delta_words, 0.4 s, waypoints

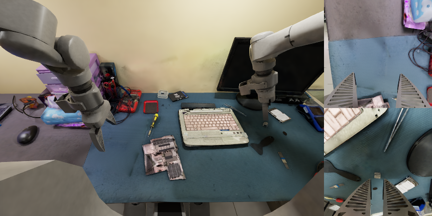R 522 505 434, 42 88 -22, 47 0 88, 32. L -221 455 290, 0 100 0, 8 0 100, 114. Base. Head 0 44. Camera 571, 0 72 70, 100 1 0

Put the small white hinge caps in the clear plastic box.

R right 13 near 1 cw 2 open 1 L right 0 open 1 B500500500 E500500
